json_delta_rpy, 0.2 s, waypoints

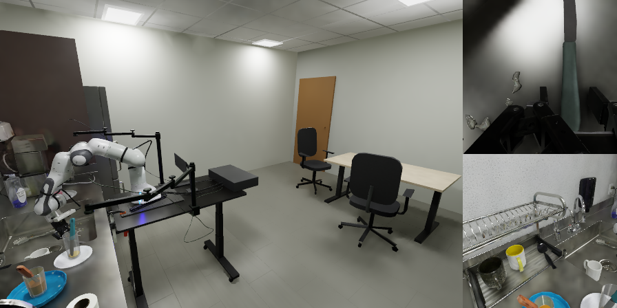R 476 -82 13, -33 33 -88, 72 69 -1, 47. Camera 267 1637 984, -54 -80 -26, -83 56 0

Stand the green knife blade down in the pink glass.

{"arm": {"position": {"x": 0.7, "y": 1.7, "z": 1.3}, "rotation": {"roll": 0.6, "pitch": -0.3, "yaw": -0.1}}}
